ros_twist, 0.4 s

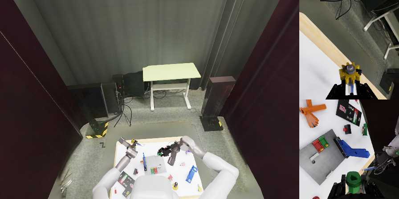R 420 -90 238, 5 69 -72, 38 66 65, 33. L 601 146 129, 73 -2 -68, 53 -61 59, 20. Camera -55 -9 1386, 71 -2 -71, -6 -100 -3

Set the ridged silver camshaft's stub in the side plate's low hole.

right_twist: {linear: {x: 0.000, y: 0.000, z: 0.000}, angular: {x: 0.00, y: 0.00, z: 0.00}}
right_gripper: {position: 0.000}
left_twist: {linear: {x: 0.005, y: 0.071, z: 0.143}, angular: {x: 0.75, y: -0.75, z: -0.10}}
left_gripper: {position: 0.000}
